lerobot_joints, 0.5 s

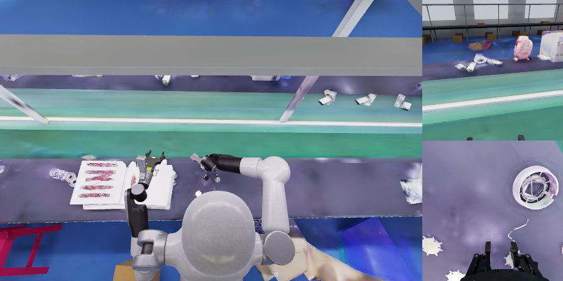R joints 92 8 -119 -79 140 54 -37, 380 10 37, 0 -1 -100, 74 -68 1, 30. L joints 14 19 -20 -125 -20 41 -16, 467 321 228, 95 -13 -28, -13 -99 0, 69. Camera 54 23 1224, 45 -2 -89, 0 -100 2
{"right_j1.pos": 92.0, "right_j2.pos": 8.2, "right_j3.pos": -119.0, "right_j4.pos": -79.3, "right_j5.pos": 139.7, "right_j6.pos": 54.2, "right_j7.pos": -37.4, "right_grip.pos": 43, "left_j1.pos": 13.7, "left_j2.pos": 19.2, "left_j3.pos": -19.5, "left_j4.pos": -125.3, "left_j5.pos": -20.3, "left_j6.pos": 40.9, "left_j7.pos": -15.9, "left_grip.pos": 100}

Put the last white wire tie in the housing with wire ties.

{"right_j1.pos": 92.1, "right_j2.pos": 9.0, "right_j3.pos": -119.5, "right_j4.pos": -76.9, "right_j5.pos": 145.6, "right_j6.pos": 51.7, "right_j7.pos": -40.7, "right_grip.pos": 44, "left_j1.pos": 13.7, "left_j2.pos": 19.2, "left_j3.pos": -19.5, "left_j4.pos": -125.3, "left_j5.pos": -20.3, "left_j6.pos": 40.9, "left_j7.pos": -15.9, "left_grip.pos": 100}
